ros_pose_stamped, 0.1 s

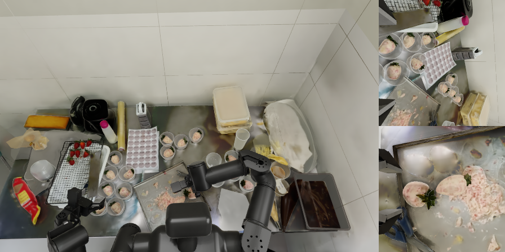R 313 -42 100, 0 -1 -100, 95 33 0, 61. L 253 438 257, 76 -30 -57, -37 -93 0, 107. Camera -84 -7 1345, 55 -1 -83, -1 -100 0
right_pose: {position: {x: 0.3132, y: -0.0421, z: 0.1001}, orientation: {x: 0.581, y: 0.814, z: -0.002, w: 0.002}}
right_gripper: {position: 0.0611}
left_pose: {position: {x: 0.2529, y: 0.4378, z: 0.2571}, orientation: {x: 0.871, y: -0.167, z: 0.454, w: 0.084}}
left_gripper: {position: 0.1066}

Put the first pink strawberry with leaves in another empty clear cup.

right_pose: {position: {x: 0.2892, y: 0.0115, z: 0.0920}, orientation: {x: 0.530, y: 0.848, z: -0.002, w: 0.001}}
right_gripper: {position: 0.0633}
